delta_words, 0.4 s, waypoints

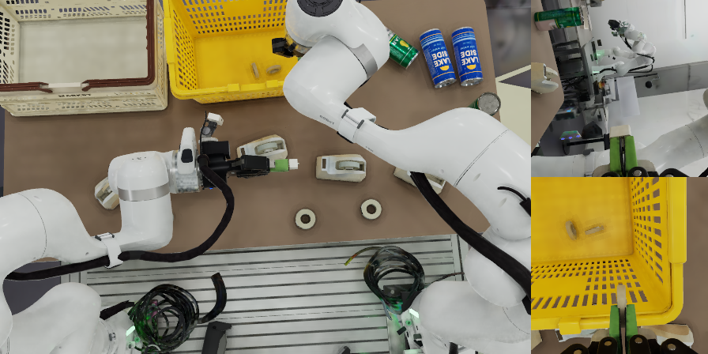R 68 1157 448, -2 99 12, 100 1 6, 7. L 27 1207 227, 100 0 6, 0 -100 0, 3. Camera 1420, -1 99 17, 100 1 0

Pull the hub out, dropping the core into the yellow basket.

R left 29 up 3 away 81 tipaway 3 tipright 1 close 7 L near 1 tipaway 0 close 3
